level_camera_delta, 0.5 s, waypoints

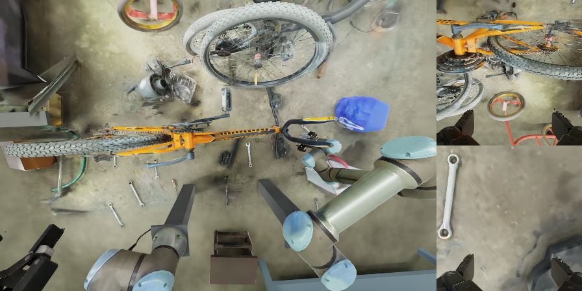R 635 1113 -116, 0 100 0, -55 0 -84, 88. L -294 236 -166, -6 87 48, -100 -1 -9, 88. Camera 1243, 3 99 -13, 100 -3 0

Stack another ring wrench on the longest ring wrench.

R603517578500513500500
